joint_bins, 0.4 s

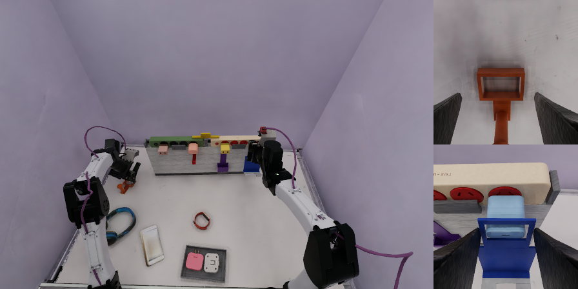R joints 13 96 76 5 8 2, 519 -212 264, 96 7 -26, 7 -100 -2, 56. L joints 15 137 117 -54 9 30, 492 430 40, 32 -8 -94, -28 -96 -2, 80. Camera -46 -24 880, 69 -1 -72, 1 -100 3

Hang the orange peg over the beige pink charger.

128 136 113 176 129 124 46 128 128 128 128 128 128 234
